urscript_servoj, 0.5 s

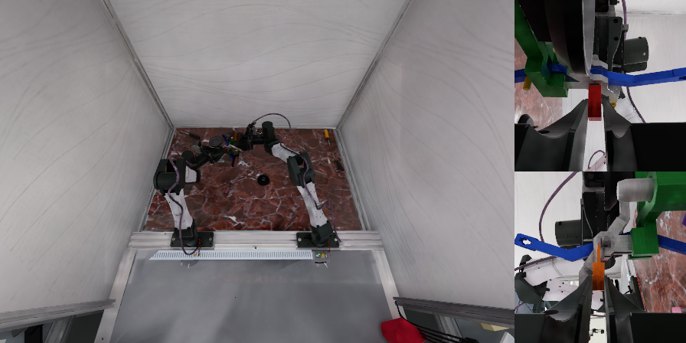R joints 25 148 116 22 -63 82, 468 106 162, 1 100 -7, 0 -7 -100, 10. L joints 2 117 44 76 48 -95, 437 181 151, 71 -71 3, 2 6 100, 11. Camera -178 4 964, 51 -1 -86, 0 -100 1
servoj([0.4406, 2.5775, 2.0213, 0.3900, -1.1078, 1.4252]) # right
rq_move(225) # right
servoj([0.0429, 2.0453, 0.7702, 1.3178, 0.8415, -1.6653]) # left
rq_move(223) # left

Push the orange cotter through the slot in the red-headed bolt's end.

servoj([0.4320, 2.5802, 2.0073, 0.4017, -1.1295, 1.4331]) # right
rq_move(254) # right
rq_move(255) # left
